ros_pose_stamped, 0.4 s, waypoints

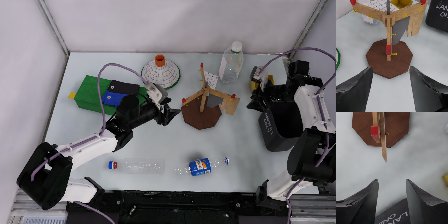R 349 -274 180, 37 67 -64, 89 -45 5, 43. L 307 24 215, 58 -81 -11, -81 -58 0, 52. Camera -180 27 983, 51 2 -86, 2 -100 -1
right_pose: {position: {x: 0.3494, y: -0.2737, z: 0.1804}, orientation: {x: -0.765, y: -0.484, z: -0.372, w: 0.205}}
right_gripper: {position: 0.0426}
left_pose: {position: {x: 0.3075, y: 0.0236, z: 0.2153}, orientation: {x: 0.662, y: -0.340, z: 0.593, w: 0.307}}
left_gripper: {position: 0.0515}

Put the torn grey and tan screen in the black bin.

right_pose: {position: {x: 0.3392, y: -0.2607, z: 0.1847}, orientation: {x: -0.747, y: -0.484, z: -0.383, w: 0.245}}
right_gripper: {position: 0.0425}
left_gripper: {position: 0.0517}
